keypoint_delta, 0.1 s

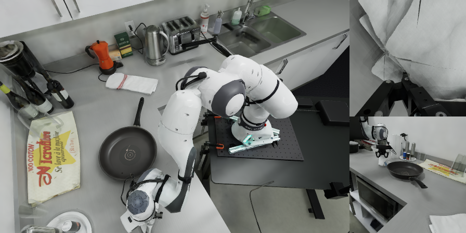R -119 969 97, -1 100 -1, 99 1 -13, 50. Camera 1218, 0 83 56, 100 0 0

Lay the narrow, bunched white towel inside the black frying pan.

R503475504541502496463500507
